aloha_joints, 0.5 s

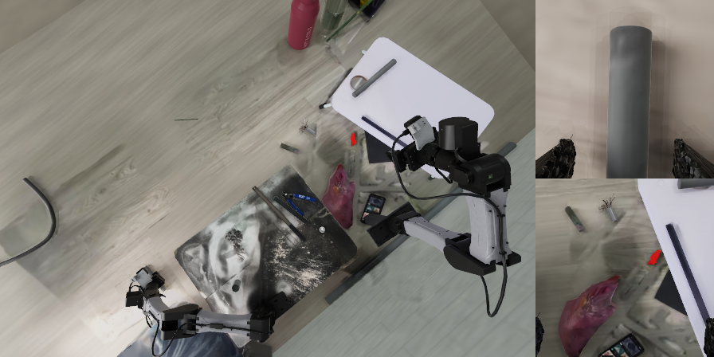R joints -14 78 98 -83 -6 -13, 280 -363 571, 46 -1 -89, -1 -100 0, 94. L joints 55 187 139 -19 12 45, 363 766 -8, 38 19 -90, 16 -98 -14, 56. Camera 374 56 1330, 6 -4 -100, -56 -83 0
[0.953, 3.261, 2.420, -0.327, 0.204, 0.781, 0.60, -0.252, 1.357, 1.713, -1.450, -0.101, -0.225, 1.00]

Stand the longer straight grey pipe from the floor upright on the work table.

[0.953, 3.275, 2.448, -0.335, 0.206, 0.781, 0.54, -0.252, 1.357, 1.713, -1.450, -0.101, -0.225, 1.00]
